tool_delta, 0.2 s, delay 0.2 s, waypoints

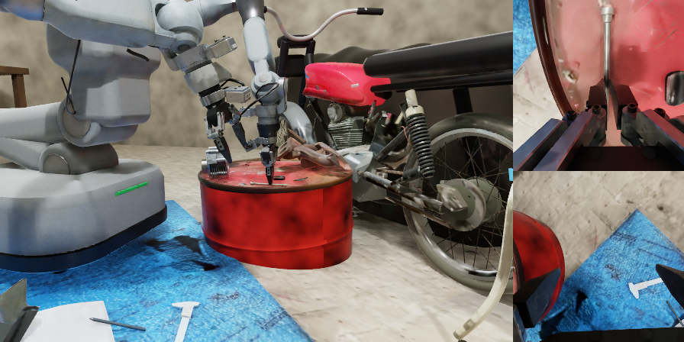R -41 119 816, 39 92 9, -28 21 -94, 101. L 44 253 1137, 5 100 7, 28 -8 96, 7. Camera 267, 0 19 98, 100 0 0

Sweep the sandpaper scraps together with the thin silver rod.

R500500500500500500501 L519493476500501500493
